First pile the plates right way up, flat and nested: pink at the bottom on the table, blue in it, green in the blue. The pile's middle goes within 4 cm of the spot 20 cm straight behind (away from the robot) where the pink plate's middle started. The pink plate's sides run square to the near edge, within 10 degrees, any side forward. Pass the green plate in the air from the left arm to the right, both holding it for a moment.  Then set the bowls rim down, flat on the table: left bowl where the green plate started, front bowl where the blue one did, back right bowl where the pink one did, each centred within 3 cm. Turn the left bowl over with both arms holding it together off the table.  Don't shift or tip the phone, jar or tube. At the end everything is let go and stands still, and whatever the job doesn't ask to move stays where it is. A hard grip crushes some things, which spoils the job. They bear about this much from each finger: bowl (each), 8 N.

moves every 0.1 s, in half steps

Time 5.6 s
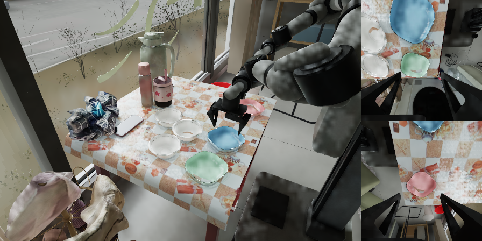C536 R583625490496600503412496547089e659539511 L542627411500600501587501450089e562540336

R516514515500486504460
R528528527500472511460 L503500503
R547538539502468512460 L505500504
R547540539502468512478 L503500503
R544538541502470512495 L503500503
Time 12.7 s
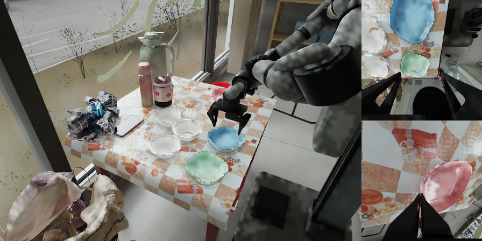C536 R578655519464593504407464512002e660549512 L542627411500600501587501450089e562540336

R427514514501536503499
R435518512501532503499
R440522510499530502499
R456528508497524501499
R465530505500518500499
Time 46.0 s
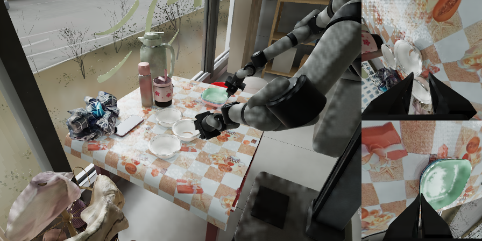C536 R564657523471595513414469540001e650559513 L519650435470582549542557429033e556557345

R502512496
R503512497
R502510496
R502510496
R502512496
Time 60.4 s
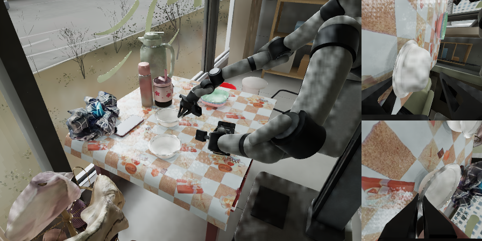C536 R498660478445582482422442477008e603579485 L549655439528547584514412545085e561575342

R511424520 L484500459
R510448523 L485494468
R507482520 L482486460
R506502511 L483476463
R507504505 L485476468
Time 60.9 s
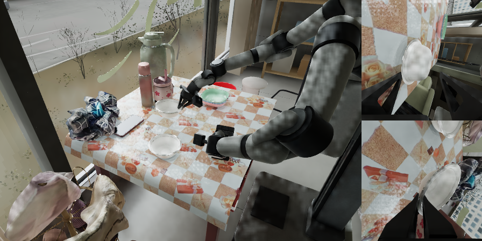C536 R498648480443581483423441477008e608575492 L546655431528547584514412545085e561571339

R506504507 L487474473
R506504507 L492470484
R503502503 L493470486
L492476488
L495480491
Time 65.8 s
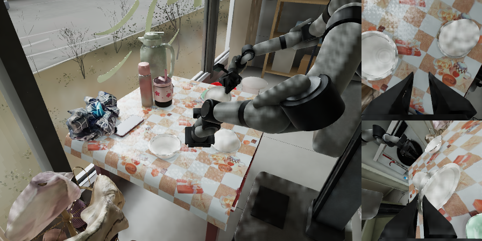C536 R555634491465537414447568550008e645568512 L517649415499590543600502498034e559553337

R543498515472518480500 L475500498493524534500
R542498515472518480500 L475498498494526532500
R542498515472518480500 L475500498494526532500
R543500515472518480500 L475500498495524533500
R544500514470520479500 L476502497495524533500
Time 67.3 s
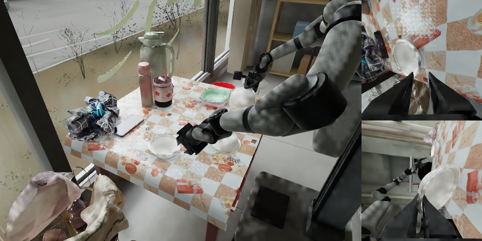C536 R578631497442502419494600507008e659565513 L502649412461583539566555449034e560553338

R517508507492506493500 L496504500499508508500
R512506507491506494500 L497504501499508508500
R512504507493506495500 L497502503499508508500
R515506506494506493500 L499504502499508508500
R511506505496504494500 L500502504500506504500
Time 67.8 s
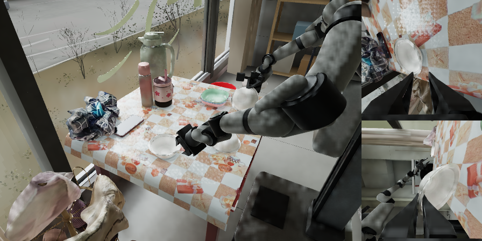C536 R581631498438500421499600501008e660564513 L500649411457582539560558445034e560553338

R506506502 L503502503
R501504503 L505502504
R501504503 L503504503
R501504503 L503504503
R501504503 L501502503
R501504503
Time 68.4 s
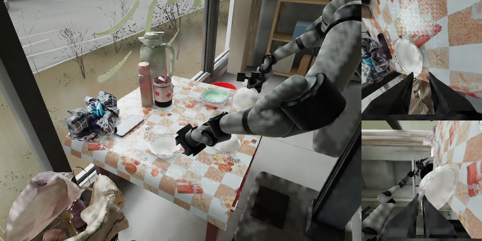C536 R581631498438499422499600500008e660564513 L500649412458581540559558444034e559554338

hold
hold
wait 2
R500520500 L490522509
R500540500 L479542520501502503500
R502546494 L479550526
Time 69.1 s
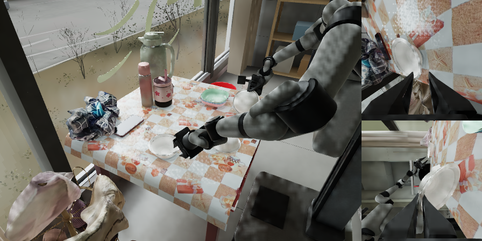C536 R583636499437502422502600501008e659567512 L498653412457581540558559444034e558557340

R495532491 L482544529
R496508500504498502527 L483532526
R500490506507498499527 L486524518
R508494516515500491535 L493514512500498500489
R515496528520500489521 L493508506500498500489
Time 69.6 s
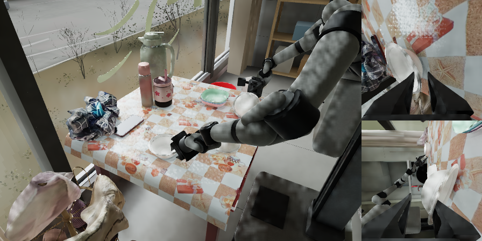C536 R584640500438508422506600506046e659567512 L495661418457581541558559444026e556565345

R518508529524498484530 L495502502500498500480
R518514525525498482520 L493500497498498499487
R513520521524500484526 L496500498500500500494
R513526521524500484516 L496498498
R510536517521498485510 L494480498
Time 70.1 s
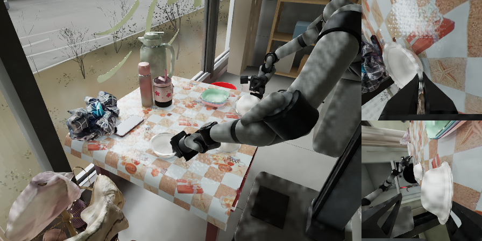C536 R589647506441533426522594525084e661562513 L495662418457581541558559444007e556565345

R507540516521498487500 L497460497
R504540512517498490500 L507436505
R503540510515500491500 L505422498
R498524506509500495500 L506448496
R497514503 L499478493
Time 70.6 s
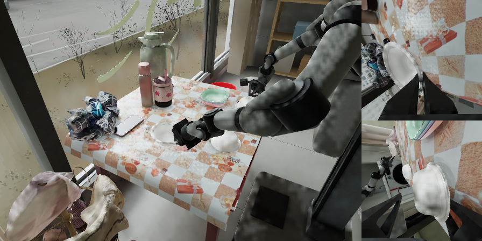C536 R591654508445546431529589535085e660563513 L496649421457579543556561444007e557557342

R498510504504498500500 L499500493
R513506521 L501504492
R525500534 L502502494
R532486543 L502502494
R527474541
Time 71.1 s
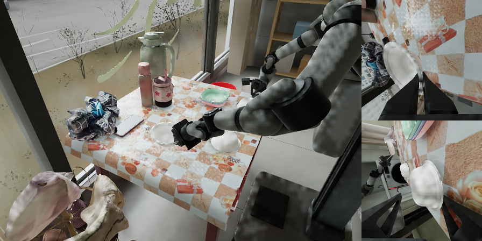C536 R596655513446547430530588536085e660563513 L496649420457580542557560444007e557557342

R521476532
R514476525
R506472517
R506472517
R505476515
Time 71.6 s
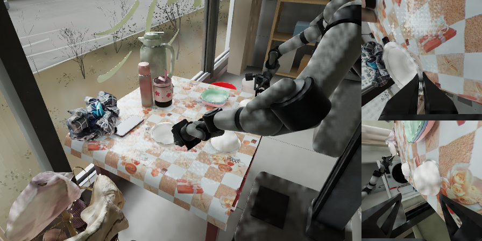C536 R600651519445548431531588536085e661560513 L496649419457580542557560444007e557557342

R503480510
R501482507
R500482506
R500484506
R500484504
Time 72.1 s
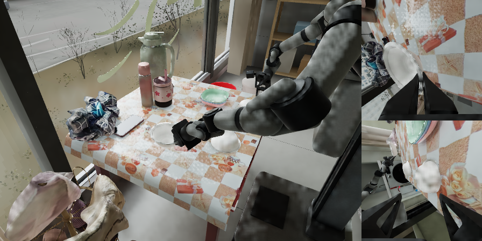C536 R601648520445548431531588536085e662558513 L496649419457580542557560444007e557557342

R500484504
R498486504
R496490500
R496492498
R496492498
R496492500
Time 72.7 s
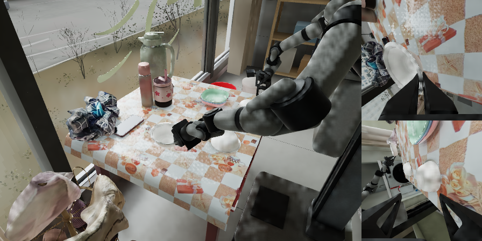C536 R602647521445548431531588537085e662557513 L496649419457580542557560444007e557557342

R496492500
R496496498
R498498499
hold
hold
R497494490509492506460 L527488509498512499500
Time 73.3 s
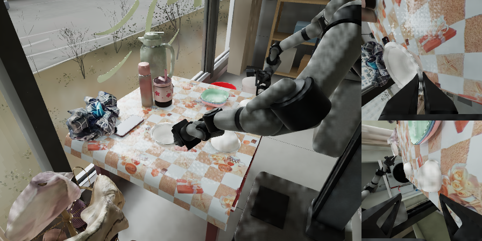C536 R601646521446547431529588537078e662556513 L497649419458581541557559443007e557556342

R493488480517482511460 L555476514498524499500
R493490484520484510463 L550474516500524500500
R498494488520484510483 L541468517500524500500
R500492485523482512500 L553466517498528499500
R497492486520484510500 L550472514500524500500
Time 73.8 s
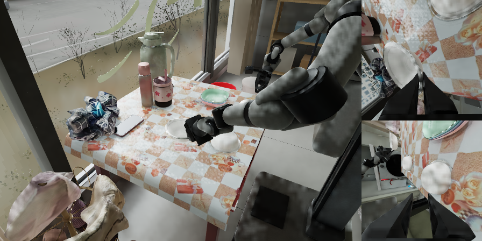C536 R599644516451552430514584552034e665551513 L509645421468582547547557433007e559550339

R495490487520484510500 L548470520502526501500
R495492487523482512500 L555468518499530502500
R495492485518484509500 L549472513499524502500
R495492487517484511500 L549470518500524500500
R495492485523482514500 L556470516498528499500
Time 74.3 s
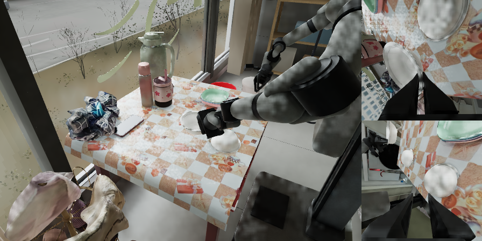C536 R598641512456558431498576565034e668545512 L522639425479583552533556424007e562545336

R495494485520486510500 L550474516500524500500
R493490486520484510500 L549472518500526500500
R495490487523482514500 L557470514499530502500
R493490484517484511500 L550472514500524500500
R495492487519486512500 L552472517500524500500
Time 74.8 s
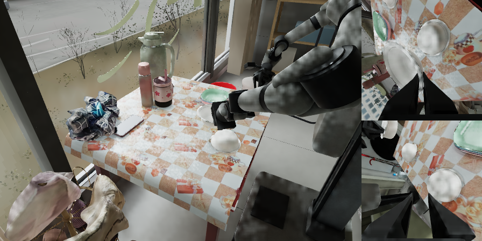C536 R597638506461565435478562575034e670540511 L537633429493583555515555418007e564540335

R493490486523482514500 L557470514498528499500
R493490484517484511500 L552474515500526500500
R492490488519484512500 L550472516500526500500
R493490484523482514500 L559472513498528499500
R492490484517486511500 L552474515500524500500
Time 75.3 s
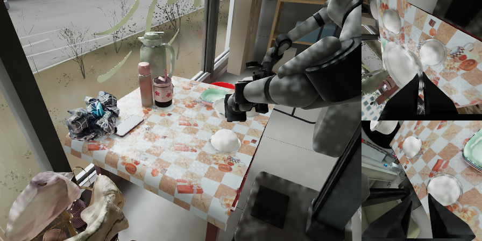C536 R596636502464571439462548579034e672536509 L549628431505584554500554416007e565537334

R491488485518486514500 L552474517502526501500
R493490486522482515500 L559472513499530502500
R494490483517484511500 L552474515500526500500
R489488485519484512500 L528484511500514500500
R489486480524480516500 L503496503
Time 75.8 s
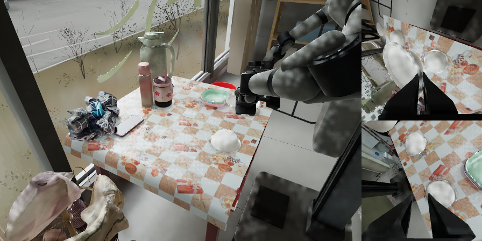C536 R594633497466577446444529577034e674533508 L561622434514585551485553417007e565535335

R487482473527474519500
R487482473527474519500 L498498504
R488482476527476519500 L498498504
R487482473527476519500 L498498504
R489482474527476519500
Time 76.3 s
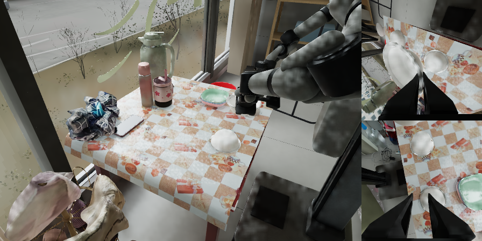C536 R592630490465583457424502565034e676529506 L561622434515585551485553417007e565535335

R487482473525474519500
R487482473525476519500 Le500490506
R485482472527476519500 Le500488506
R489482469525474519500
R489482474526476517500 L501496503
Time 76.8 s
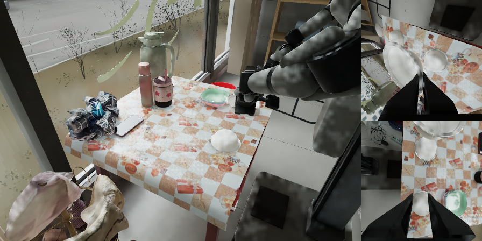C536 R589626483461586466413479546034e677527505 L560622434514585551483553417007e565534336

R488482476525476519500
R487482473527476519500
R489484474525476519500
R488482471525476519500
R485480472527474519500
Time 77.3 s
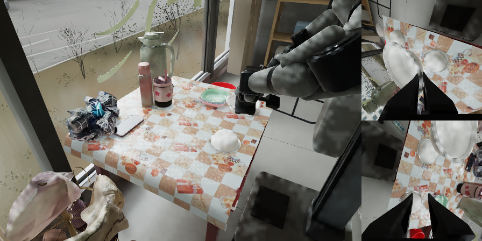C536 R588622476455587478411458516034e679526502 L560622434514585551484553417007e565534336

R480476470526472521500
R477474471526474521500
R480476470527474519500
R480476470526472521500
R480476470526472521500
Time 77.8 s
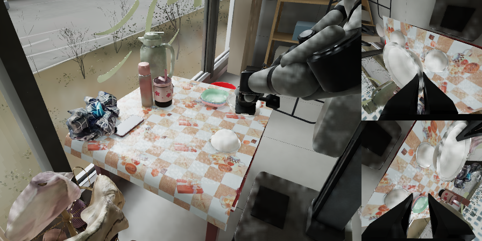C536 R585618469446583487418445483034e679526501 L561622434514585551484553417007e565534336

R482478469525474519500
R483476467525474519500
R483478472523474518500
R487482473519478516500
R489486478514482512500e481488499
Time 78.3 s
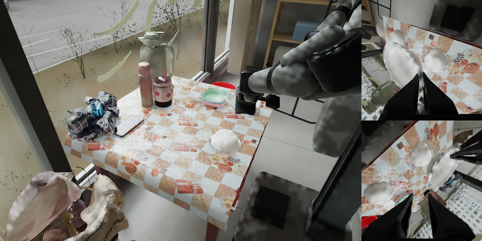C536 R583614462438578491432441457034e677525501 L560622434514585551484553417007e565533336

R493492484506490507500e482486497 Le500492506
R487490495510490508500 Le500490506
R489490495510492508500
R496496488508490507500 L497498503
R496496490509490506500
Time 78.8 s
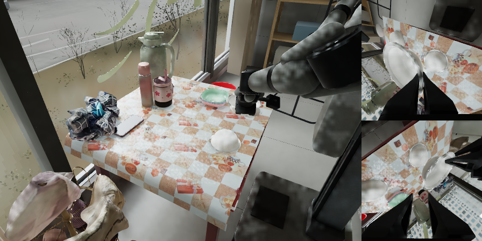C536 R581612460434575491439441448034e675524500 L561622434515585551484553417007e565533336

R496496488509490506500
R494494489509490506500
R499500493504494502500
hold
hold
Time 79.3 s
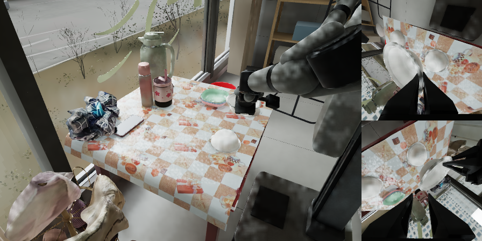C536 R580611459432573491444441442034e673524501 L560622434514585551483553417007e565532337

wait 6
R489516495
R479530494497500501500
R481532494
R484526496
R484522496
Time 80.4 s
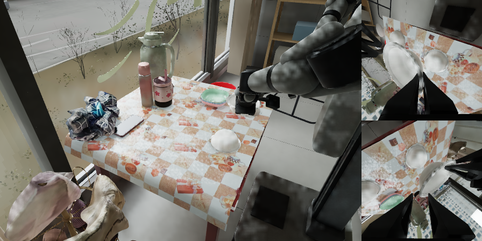C536 R576616457432573490444441442034e665528505 L561622434514585551484553417007e565532337

R483520500
R488518497
R489514500
R493514501
R492512503
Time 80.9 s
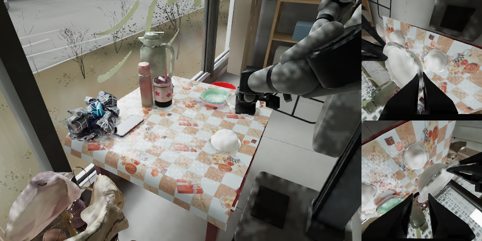C536 R574619456432573489445440442034e660531507 L561622434514585551484553417007e565532337

R494512504
R496510505
R498510506
R496508505
R497508503500502500489e487498499
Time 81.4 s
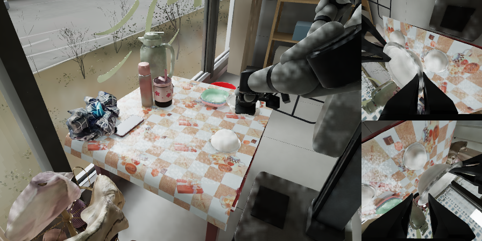C536 R572620456432573489445440442034e658533507 L561622434514585551484553417007e565532337

R498506504500502500489e490496498
R498500504500500500493
R498498504
hold
hold
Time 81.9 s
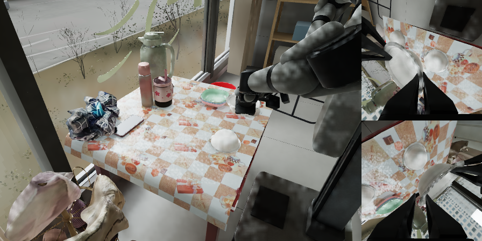C536 R572621456432573490444440442022e657532507 L561622434514585551484553417007e565532337

R498500504499500502487
R499500502500500500487
R502502501500500500493
hold
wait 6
R507500494497500492500 L509498495496498494500
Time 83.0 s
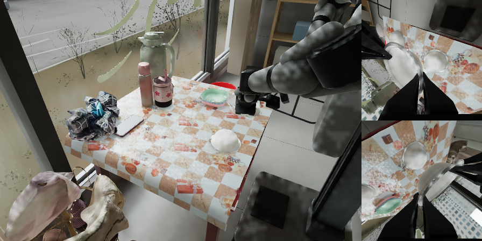C536 R572621456432573489444440443009e657532507 L561622434515585551484553417008e565532337

R515500491493500486500 L517498490493498486500
R526500485486498475500 L528496483486498477500
R531496482482498469500 L534494479482498469500
R534494481481496466500 L532490480482498469500
R534496481481496466500 L532492480480498468500
